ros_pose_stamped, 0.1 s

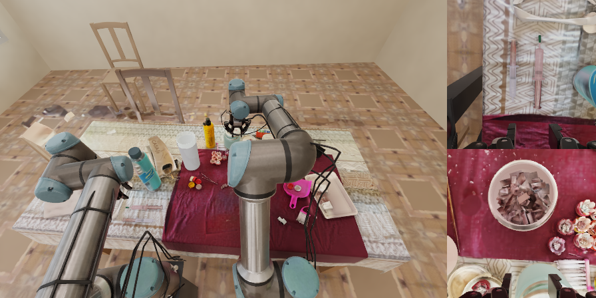R 682 -80 145, -4 -2 -100, 1 100 -2, 43. L 284 385 231, 0 -21 -98, 100 0 0, 38. Camera -78 -31 929, 64 3 -77, 1 -100 -3
right_pose: {position: {x: 0.6824, y: -0.0796, z: 0.1446}, orientation: {x: -0.005, y: -1.000, z: 0.012, w: 0.019}}
right_gripper: {position: 0.0426}
left_pose: {position: {x: 0.2844, y: 0.3848, z: 0.2314}, orientation: {x: 0.703, y: 0.704, z: -0.075, w: 0.074}}
left_gripper: {position: 0.0382}

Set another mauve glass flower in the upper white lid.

right_pose: {position: {x: 0.6722, y: -0.0279, z: 0.1348}, orientation: {x: -0.129, y: -0.992, z: 0.002, w: 0.003}}
left_pose: {position: {x: 0.2845, y: 0.3849, z: 0.2315}, orientation: {x: 0.703, y: 0.703, z: -0.075, w: 0.074}}
left_gripper: {position: 0.0379}
